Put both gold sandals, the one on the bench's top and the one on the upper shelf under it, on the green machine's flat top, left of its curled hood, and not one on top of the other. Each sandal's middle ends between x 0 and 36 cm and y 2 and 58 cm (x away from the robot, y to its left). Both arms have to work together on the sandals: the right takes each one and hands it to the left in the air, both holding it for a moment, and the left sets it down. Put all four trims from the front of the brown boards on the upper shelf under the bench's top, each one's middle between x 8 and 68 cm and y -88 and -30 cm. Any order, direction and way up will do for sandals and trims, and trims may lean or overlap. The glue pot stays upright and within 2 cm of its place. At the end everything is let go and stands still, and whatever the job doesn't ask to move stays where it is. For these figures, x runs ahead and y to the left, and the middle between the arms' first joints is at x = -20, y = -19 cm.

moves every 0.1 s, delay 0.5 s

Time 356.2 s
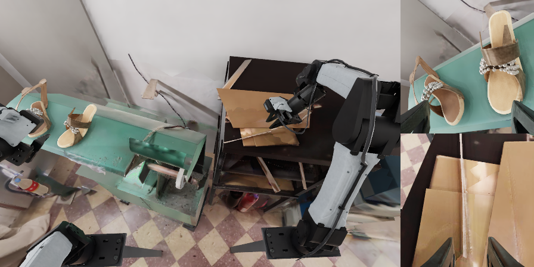C556 R566640353448585489477498597028 L388601321498551586573559467068

R500502499
hold
hold
hold
hold
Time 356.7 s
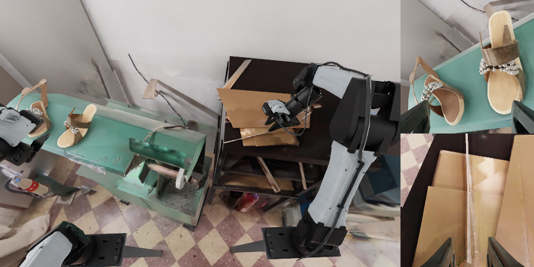C556 R566643352450585486475501597028 L388601321498551586573559467068

hold
R499509499500501501500
R498519498499501502500
R498520498498501502500
R497517499498501502500
R498513501
R498511501
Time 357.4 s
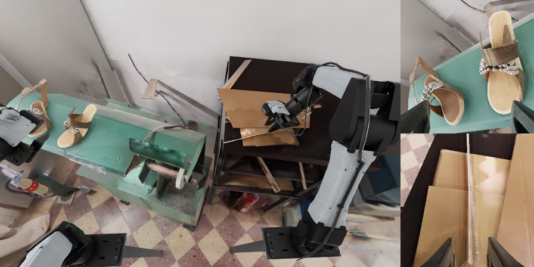C556 R566644352450585486475501597028 L388601321498551586573559467068

R498507501
R498506499
R499506498
R500506498
R500506498
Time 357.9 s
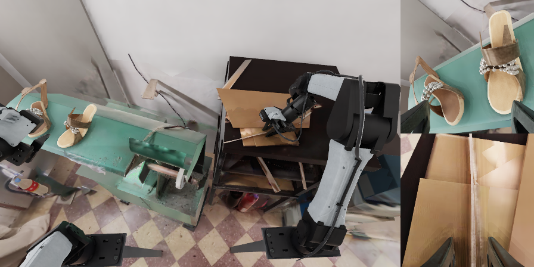C556 R565651351449585485475502597028 L388601321498551586573559467068

R500506498
R501506498
R501505498
R501502498499501500471
R501499498499501500471
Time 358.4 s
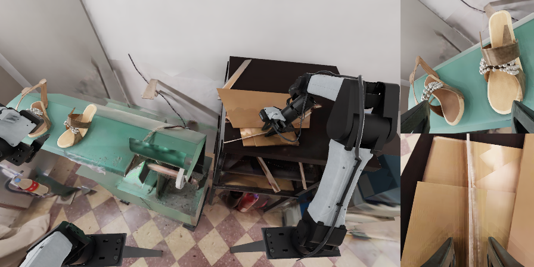C556 R565651352448584485475501597028 L388601321498551586573559467068

R502499498499501499491
R502499500
R502499500
R502499500
R502499500
R502499500
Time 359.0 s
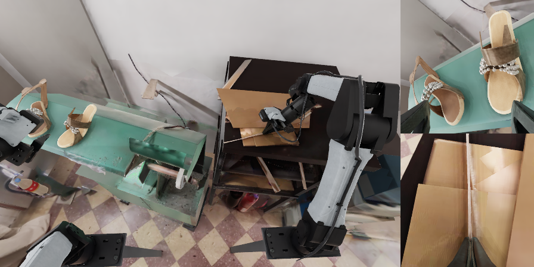C556 R564651351447583485475502597003 L388601321498551586573559467068

R502499500
R502499500
R502499500
R502499500
hold
R501487500499500500498
R501474500497500502498
R506465490498503502498
R511461487502507503498
R520468462503513502498
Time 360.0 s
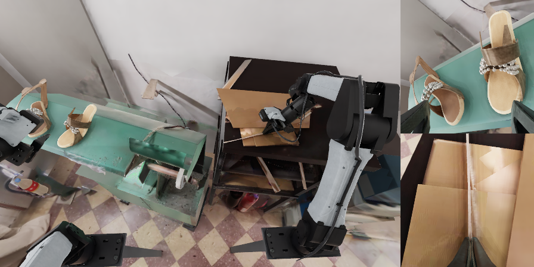C556 R564651351447583485476502597003 L388601321498551586573559467068

R527474444503518502498
R530493436504522502498
R530509437504523501498
R530527444502524501498
R530539451502525501498
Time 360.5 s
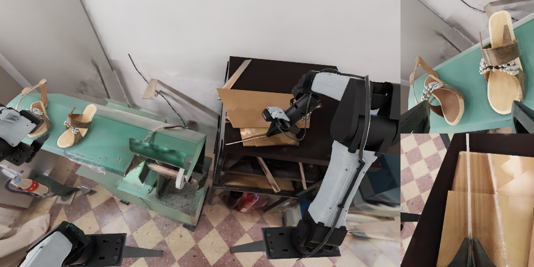C556 R567644342446582481480510598003 L388601321498551586573559467068

R531550462503526501498
R531555468504526500498
R532560478504528501498
R530565481503530503498
R532566491504533504498
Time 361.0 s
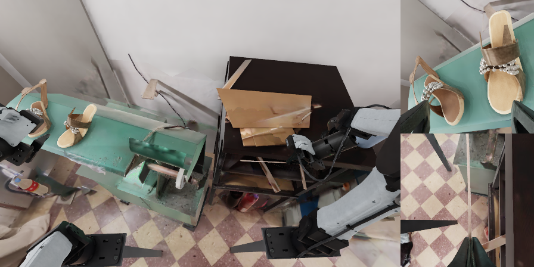C556 R582653314445583502515508599003 L388601321498551586573559467068

R532565498505537506498
R533560509505540507498
R533556517506542509498
R538549530506543510498
R544545537506544510498
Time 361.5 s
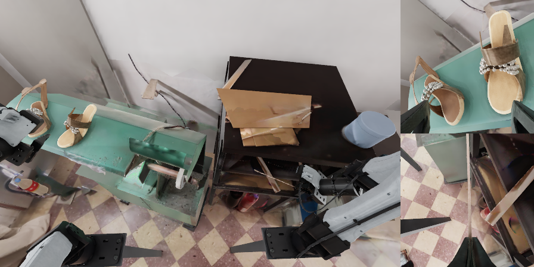C556 R598683303457586528554500584003 L388601321498551586573559467068

R544539543506545511498
R541536545505545513498
R529530541503538514498
R524527535502532512498
R517523529500523509498
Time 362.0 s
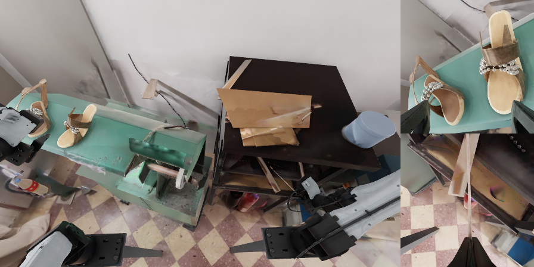C556 R616710309481584551589493546003 L388601321498551586573559467068

R511522525500515507498
R507518520500508504498
R505517515501504503498
R504511511
R503506508
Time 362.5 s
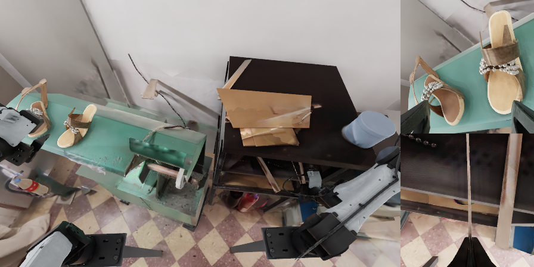C556 R628723323500581558600498503003 L388601321498551586573559467068

R502502508
R502501508
R502501508
R501501508
R500500506
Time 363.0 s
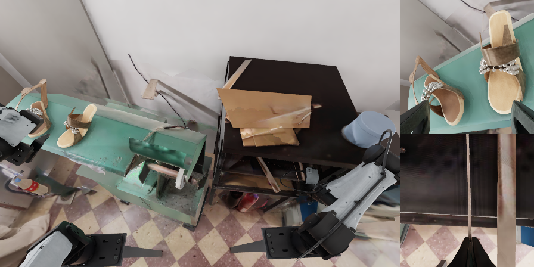C556 R630729327502582557600501495003 L388601321498551586573559467068

R498500504
R498500502
R498499502
hold
hold
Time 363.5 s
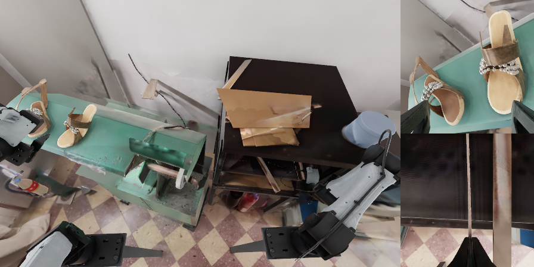C556 R631729328502582557600501495003 L388601321498551586573559467068

hold
hold
hold
R500500500500500499518
R500500500500500499518
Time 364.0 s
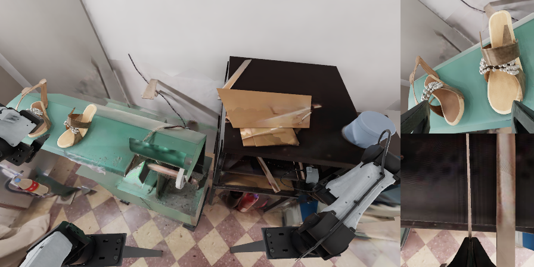C556 R630729329501581558600502496003 L388601321498551586573559467068

R500500499500500499512
hold
hold
R500501498
R499492490
R499483483
